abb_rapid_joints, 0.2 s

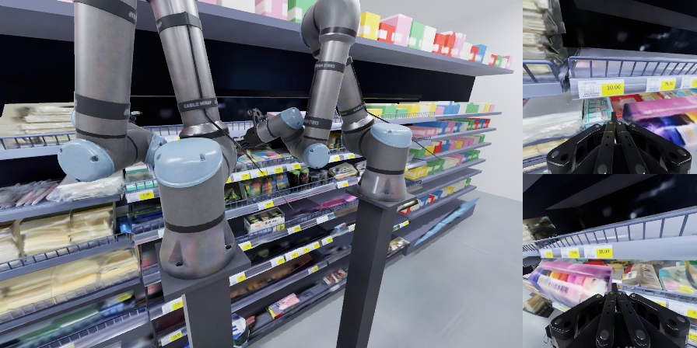R joints -20 -118 -143 49 53 35, 446 49 551, 80 43 -43, 37 -90 -22, 0. L joints -33 -99 -156 11 33 52, 477 393 552, 84 -26 -48, -23 -97 11, 0. Camera -396 392 732, 82 -47 -31, -50 -87 0
T_ROB_R: MoveAbsJ [-19.8,-118.3,-143.1,48.9,53.0,34.9], vmax, fine, tool0;
T_ROB_R: g_MoveTo 0.0;
T_ROB_L: MoveAbsJ [-32.6,-98.6,-155.7,10.7,32.5,52.4], vmax, fine, tool0;
T_ROB_L: g_MoveTo 0.0;

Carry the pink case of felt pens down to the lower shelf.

T_ROB_R: MoveAbsJ [-19.3,-122.7,-142.1,52.5,52.9,35.2], vmax, fine, tool0;
T_ROB_L: MoveAbsJ [-32.0,-104.7,-156.3,16.1,31.8,53.6], vmax, fine, tool0;
T_ROB_L: g_MoveTo 0.4;
